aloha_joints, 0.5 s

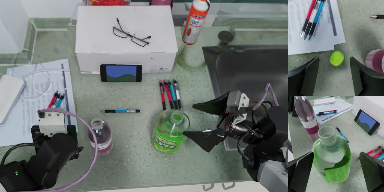R joints -10 68 20 40 -76 -4, 265 -189 179, 41 91 -3, 91 -41 -8, 87. L joints -47 64 25 -6 -38 -31, 246 180 83, 83 2 -56, 1 -100 -1, 59. Camera 3 0 805, 47 -8 -88, -4 -100 7
[-0.814, 1.110, 0.430, -0.108, -0.666, -0.537, 0.67, -0.172, 1.188, 0.341, 0.704, -1.322, -0.066, 1.00]

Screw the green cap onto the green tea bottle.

[-0.871, 1.186, 0.387, 0.039, -0.764, -0.593, 0.66, -0.134, 1.407, 0.274, 1.349, -1.381, 0.214, 1.00]
